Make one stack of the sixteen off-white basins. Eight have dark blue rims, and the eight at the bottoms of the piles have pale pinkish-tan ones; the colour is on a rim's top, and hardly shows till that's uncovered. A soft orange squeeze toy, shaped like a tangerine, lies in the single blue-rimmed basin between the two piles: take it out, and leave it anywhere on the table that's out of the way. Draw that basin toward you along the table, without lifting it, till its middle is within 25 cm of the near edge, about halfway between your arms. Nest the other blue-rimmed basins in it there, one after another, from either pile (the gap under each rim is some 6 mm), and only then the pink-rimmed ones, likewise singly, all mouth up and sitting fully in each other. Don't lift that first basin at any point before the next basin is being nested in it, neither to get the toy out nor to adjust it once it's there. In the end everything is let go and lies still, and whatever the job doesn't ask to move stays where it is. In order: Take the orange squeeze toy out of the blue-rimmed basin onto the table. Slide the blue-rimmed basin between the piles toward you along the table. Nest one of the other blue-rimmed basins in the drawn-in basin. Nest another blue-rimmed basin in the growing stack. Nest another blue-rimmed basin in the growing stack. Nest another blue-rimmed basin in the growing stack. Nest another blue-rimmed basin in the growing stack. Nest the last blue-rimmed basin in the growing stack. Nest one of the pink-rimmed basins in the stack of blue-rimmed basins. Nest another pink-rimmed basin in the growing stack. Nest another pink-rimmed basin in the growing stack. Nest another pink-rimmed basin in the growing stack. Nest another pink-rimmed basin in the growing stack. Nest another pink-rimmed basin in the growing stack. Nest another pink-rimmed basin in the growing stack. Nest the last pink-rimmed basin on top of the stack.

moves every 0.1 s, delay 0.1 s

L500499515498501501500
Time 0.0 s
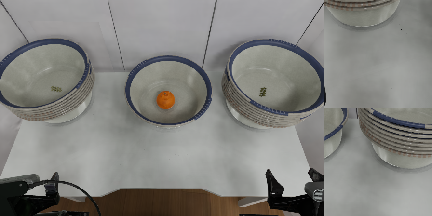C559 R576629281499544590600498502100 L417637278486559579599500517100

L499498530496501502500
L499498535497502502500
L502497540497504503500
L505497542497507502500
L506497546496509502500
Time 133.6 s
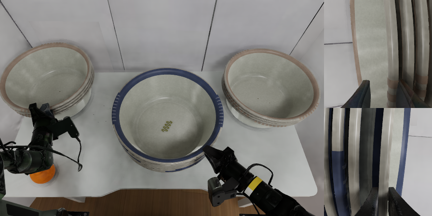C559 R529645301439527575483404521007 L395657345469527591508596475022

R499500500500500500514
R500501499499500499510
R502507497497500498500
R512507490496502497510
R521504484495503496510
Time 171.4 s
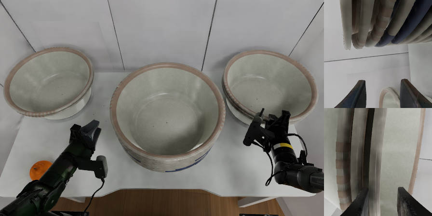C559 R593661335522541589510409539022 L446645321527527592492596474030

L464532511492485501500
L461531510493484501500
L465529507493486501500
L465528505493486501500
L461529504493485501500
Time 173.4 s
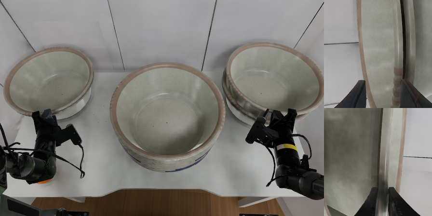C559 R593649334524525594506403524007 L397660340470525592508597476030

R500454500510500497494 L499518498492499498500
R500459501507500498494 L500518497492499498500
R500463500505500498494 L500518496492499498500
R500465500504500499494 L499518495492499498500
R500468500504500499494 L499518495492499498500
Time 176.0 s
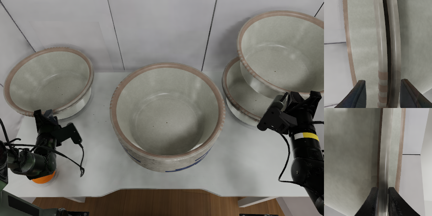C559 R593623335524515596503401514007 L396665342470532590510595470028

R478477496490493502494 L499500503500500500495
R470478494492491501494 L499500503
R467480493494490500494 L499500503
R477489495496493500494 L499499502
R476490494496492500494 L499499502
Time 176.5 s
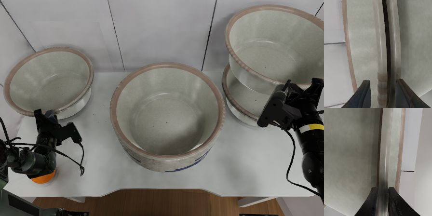C559 R584611333514521597503402521007 L396665342470532590510595470022

R472488493497491500494 L499499503
R465484491497488499494 L499499503
R476489493497492499494 L499499502
R475491491498491499494 L499499502
R470492489497489500494 L499499503
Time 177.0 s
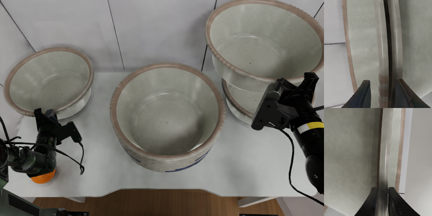C559 R573604331501521598500402521007 L396665343470532590510595470022

R463490487497486500494 L499499504
R460490484497485500494 L499500504
R459492482498484500494 L499500503
R461495481498485499494 L499499503
R461499479497484499494 L499499503
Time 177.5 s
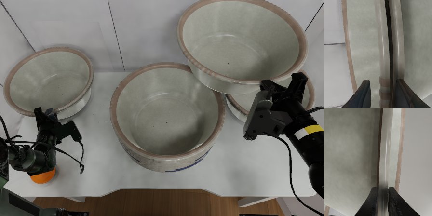C559 R556598324480521596496402521007 L395665344470532590510595470022

R462502478497484499494 L499499503
R466503479498485498494 L499498503
R467504477498485498494 L499498502
R467505474498484498494 L499498502
R470507475498485498494 L499497502
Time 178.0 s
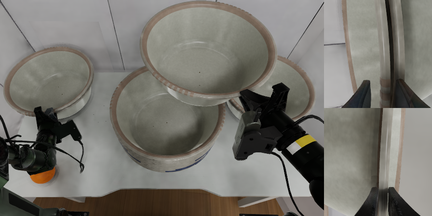C559 R542596315461521590492402519007 L395665345470532590510595469022

R472513474498485498494 L499497502
R472519472497484498494 L499496502
R474523473497485498494 L500496502
R481535480497489498494 L500496502
R488544487497493498494 L499496502
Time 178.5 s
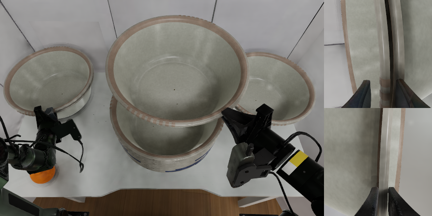C559 R531599304443521579487402517007 L395665345470533590510594469022

R492547492498495498494 L499495502
R495549496498497498494 L499495502
R497547498 L499496502
R499541499 L499496502
R499535499 L499495503
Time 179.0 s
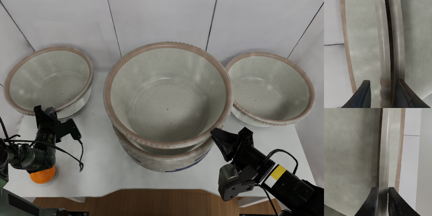C559 R529619301439524576485403518007 L395665345470533589510594468022

R500529500 L499496503
R499525500 L499496503
R499521500 L499496503
R499519500 L499497503
R499518500 L499497502
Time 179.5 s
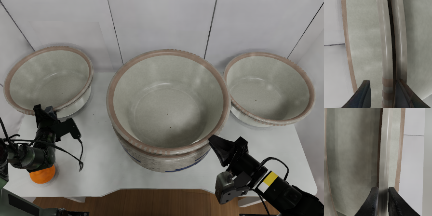C559 R529625300439521576487402516007 L394664346470533590510595469022

R499519500 L500498502
R499519500 L500499502
R499520500
R499520500498499498494
R499518501498499498494 L500500501
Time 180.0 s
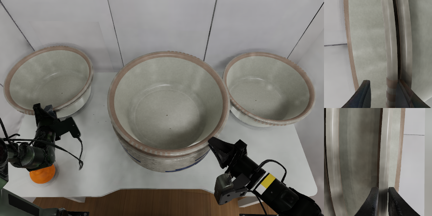C559 R529628300438519576488402516007 L394664347470532590510595470022

R499515501498500497494
R499512501498500497494
R500511501498500497494
R500511501498500497494
R500511501498500498494
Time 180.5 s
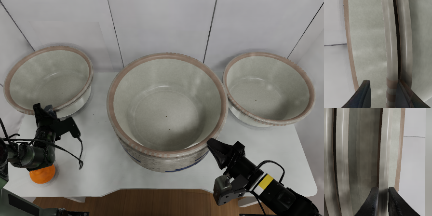C559 R529629300438519576488402515007 L394664347470532590510595469022

R500511501497500498494
R500509500498500498494
R501506500
R501504500
R501502500
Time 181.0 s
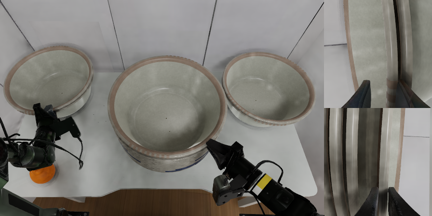C559 R529631300438521576487402516007 L394664347470532590510595470022

hold
hold
hold
hold
R500501500499500500514
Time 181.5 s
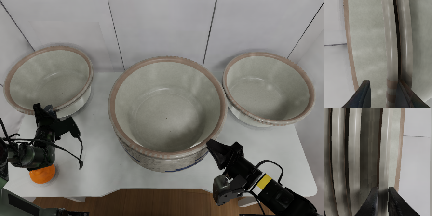C559 R529632300438521576486402516007 L394664347470532590510595470022

R500501500499500500514
R501502499499500500510
R502503498
R510502492499501499510
R518502485498502498510
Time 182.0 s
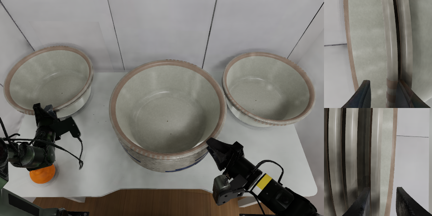C559 R529631300438520576487402516023 L394664347470532590510595470022

R525515496495508496505
R528529511491513494500
R522532514491511494500
R522538515489512494500
R525542517488513493500
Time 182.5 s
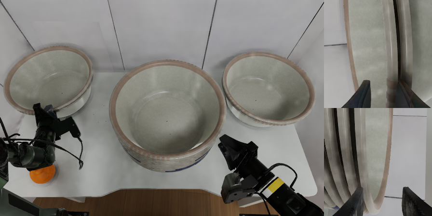C559 R538631302449520583489402517030 L394664347470532590510595470022

R525541517489513494500
R527541517489514495500
R530540517489515495500
R529538514490514496500
R531537512490514497500
